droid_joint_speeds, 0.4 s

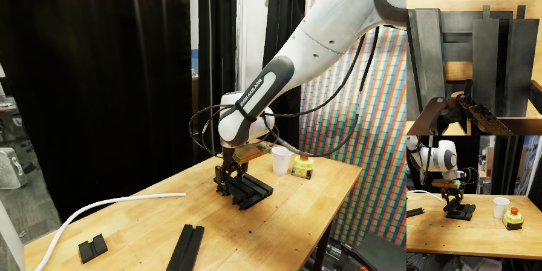R joints 5 20 0 -124 0 143 5, 563 53 53, -1 1 -100, 0 100 1, 64. Camera 85 488 494, 78 -51 -35, -56 -83 -4

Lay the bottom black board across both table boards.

[0.00, 0.08, 0.00, 0.00, 0.00, 0.08, 0.00, 0.71]
